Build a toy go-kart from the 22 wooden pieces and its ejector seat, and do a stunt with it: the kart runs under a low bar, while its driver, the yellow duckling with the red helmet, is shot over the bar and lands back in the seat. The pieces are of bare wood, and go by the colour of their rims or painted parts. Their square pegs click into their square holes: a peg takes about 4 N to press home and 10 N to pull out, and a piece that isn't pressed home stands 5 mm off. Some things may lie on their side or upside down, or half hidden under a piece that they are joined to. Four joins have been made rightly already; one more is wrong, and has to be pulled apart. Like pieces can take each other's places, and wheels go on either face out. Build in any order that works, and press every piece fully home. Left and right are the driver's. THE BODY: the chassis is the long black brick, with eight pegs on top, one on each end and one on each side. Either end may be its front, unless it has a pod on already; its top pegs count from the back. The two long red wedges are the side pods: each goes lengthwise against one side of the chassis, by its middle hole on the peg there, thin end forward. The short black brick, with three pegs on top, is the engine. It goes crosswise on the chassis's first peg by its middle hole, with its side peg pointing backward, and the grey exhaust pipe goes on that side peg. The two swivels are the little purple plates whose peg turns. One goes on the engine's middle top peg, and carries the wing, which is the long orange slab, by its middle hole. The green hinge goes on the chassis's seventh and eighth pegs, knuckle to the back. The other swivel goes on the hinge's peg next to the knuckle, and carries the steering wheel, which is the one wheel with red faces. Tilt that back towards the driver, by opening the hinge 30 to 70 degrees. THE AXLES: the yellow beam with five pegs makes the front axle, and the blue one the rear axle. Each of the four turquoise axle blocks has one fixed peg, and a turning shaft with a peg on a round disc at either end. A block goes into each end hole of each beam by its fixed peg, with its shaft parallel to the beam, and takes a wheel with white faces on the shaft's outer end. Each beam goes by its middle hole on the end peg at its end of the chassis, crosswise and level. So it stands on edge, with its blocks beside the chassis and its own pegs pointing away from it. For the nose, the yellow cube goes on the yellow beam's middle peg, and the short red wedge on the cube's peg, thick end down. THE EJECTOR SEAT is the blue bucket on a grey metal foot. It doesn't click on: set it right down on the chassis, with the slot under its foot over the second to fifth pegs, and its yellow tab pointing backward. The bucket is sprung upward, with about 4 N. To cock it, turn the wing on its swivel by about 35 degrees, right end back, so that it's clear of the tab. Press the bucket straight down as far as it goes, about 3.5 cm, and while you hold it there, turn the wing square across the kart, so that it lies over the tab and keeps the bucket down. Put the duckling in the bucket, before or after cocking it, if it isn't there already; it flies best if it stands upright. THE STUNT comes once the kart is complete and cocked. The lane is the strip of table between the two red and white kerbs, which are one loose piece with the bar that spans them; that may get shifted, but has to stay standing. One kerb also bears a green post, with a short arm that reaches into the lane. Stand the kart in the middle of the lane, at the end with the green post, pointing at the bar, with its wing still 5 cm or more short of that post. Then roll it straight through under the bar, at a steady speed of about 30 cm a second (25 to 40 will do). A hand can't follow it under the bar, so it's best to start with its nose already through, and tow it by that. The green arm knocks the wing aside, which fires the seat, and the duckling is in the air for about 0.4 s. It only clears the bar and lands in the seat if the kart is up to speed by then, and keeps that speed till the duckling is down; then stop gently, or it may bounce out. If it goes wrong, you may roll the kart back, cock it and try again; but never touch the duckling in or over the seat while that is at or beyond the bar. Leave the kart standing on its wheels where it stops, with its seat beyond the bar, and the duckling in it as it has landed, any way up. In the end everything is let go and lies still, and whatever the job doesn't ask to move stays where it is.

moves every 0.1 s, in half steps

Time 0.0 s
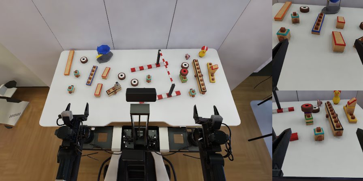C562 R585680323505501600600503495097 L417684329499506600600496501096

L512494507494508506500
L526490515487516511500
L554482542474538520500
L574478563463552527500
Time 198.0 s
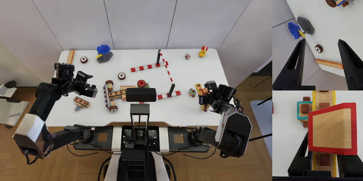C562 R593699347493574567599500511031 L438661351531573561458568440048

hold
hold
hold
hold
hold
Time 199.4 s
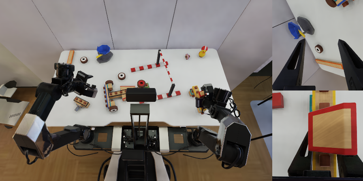C562 R588699343492573568599500512031 L438661351531573561458568440048

R487502487
R490502489
R494504494
R498506499
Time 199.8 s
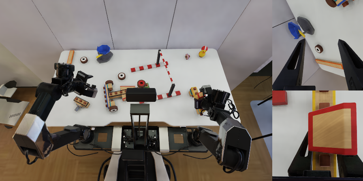C562 R587699342492573568599500512031 L438661351531573561458568440048

R500504500
hold
hold
hold
R501504498
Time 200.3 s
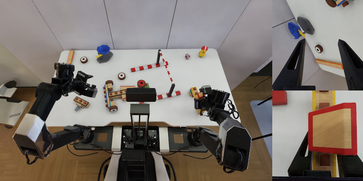C562 R587700342492573568599499512031 L438661351531573561458568440048

R502508497
R502510497
R501510498
R500508500
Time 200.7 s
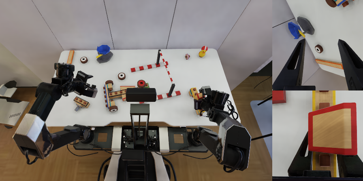C562 R587701342492573568599499512031 L438661351531573561458568440048

R500508500
R501506498
hold
hold
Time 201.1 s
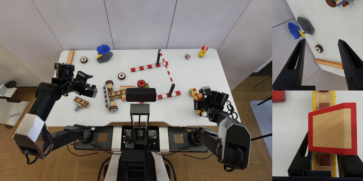C562 R587702341492573568599500512031 L438661351531573561458568440048

hold
R499506495497502501490
R499514490495502501490
R498518487492500502490
R497522482489500503490
R497526477486502503490
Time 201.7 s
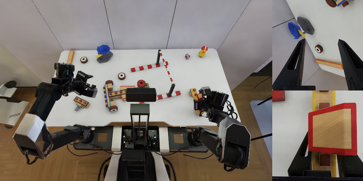C562 R587703341492573567599500512031 L438661351531573561458568440048

R495530474485502502490
R494534471482502503490
R494538466482502503490
R494544464479504504490
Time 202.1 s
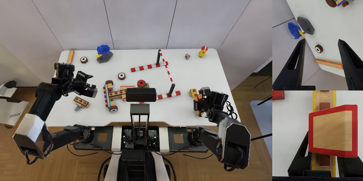C562 R587703341493574567599500511031 L438661351531573561458568440048

R494544464479502504490
R493544465479498504490
R492540467481500505490
R492538470484502504490
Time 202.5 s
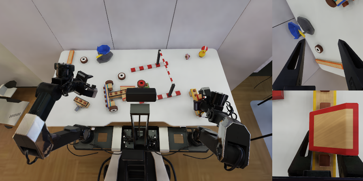C562 R587704341493573568599500511031 L438661351531573561458568440048

R495532474485502502490
R500500500500500500490
hold
R499504497
R499504497
R499504497 L509508512493498496500
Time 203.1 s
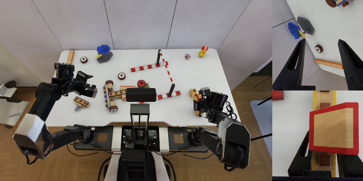C562 R587704341493573568599499511031 L438661351531573561459568439048

R499504497 L518516525485494494500
R499504497 L538538558468486488500
R499504497 L556554582455482485500
R499504497 L568574597445480486506
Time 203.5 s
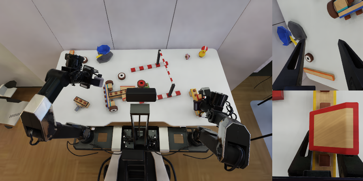C562 R587704341493573568599499511031 L445667362532581549474557422049

L573586600443478489506
L574594598443476494512
L575600593444474497509
L572602587446474500513
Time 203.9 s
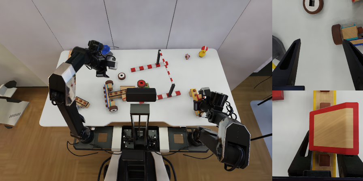C562 R587704341493573568599499511031 L456679377531591527492531405061

L568604580450474503509
L560598564457480505507
L549592550465484507500
L532572528481492505500
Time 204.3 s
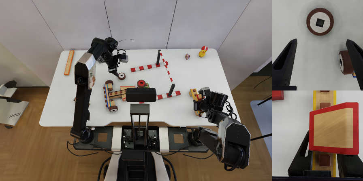C562 R587704341493573568599499511031 L468697390526596504508502400071

L518554513492498502500
L505528499
L504508498
L505502499
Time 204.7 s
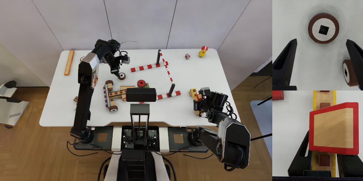C562 R587704341493573568599499511031 L469701391525597502509500400072

L505502499
L504502498
hold
hold
hold
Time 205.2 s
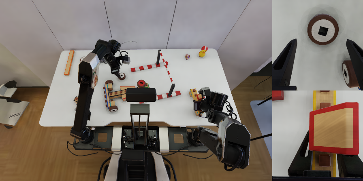C562 R587704341493573568599499511031 L469702391525597502509500400072

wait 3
L505516499
L509528496
L510530492501500498500
L506524494
